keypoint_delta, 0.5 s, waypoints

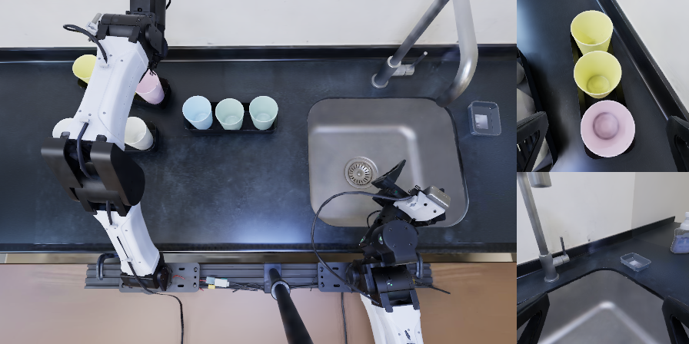R 342 582 127, 62 9 78, 78 6 -62, 94. L -317 585 416, -61 72 33, 45 -2 89, 93. Camera 763, -1 97 24, 100 1 0

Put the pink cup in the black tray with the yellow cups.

L502475491503493511499501503
